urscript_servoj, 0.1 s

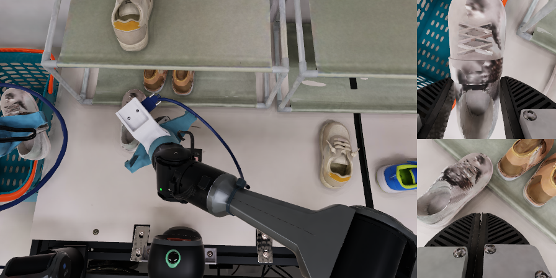R joints 62 109 -73 -43 31 51, 298 100 235, 56 31 -77, 65 -74 17, 0. L joints 6 64 -50 6 57 -21, 253 347 299, 37 14 -92, 44 -90 4, 46. Camera 88 -18 846, 29 0 -96, 3 -100 0
servoj([1.0793, 1.8970, -1.2663, -0.7478, 0.5480, 0.8950]) # right
rq_move(255) # right
servoj([0.1069, 1.1223, -0.8738, 0.1131, 1.0012, -0.3673]) # left
rq_move(133) # left

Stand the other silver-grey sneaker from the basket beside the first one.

servoj([1.0794, 1.8970, -1.2663, -0.7491, 0.5480, 0.8950]) # right
servoj([0.0018, 1.0986, -0.7846, 0.1018, 0.9684, -0.2561]) # left
rq_move(250) # left
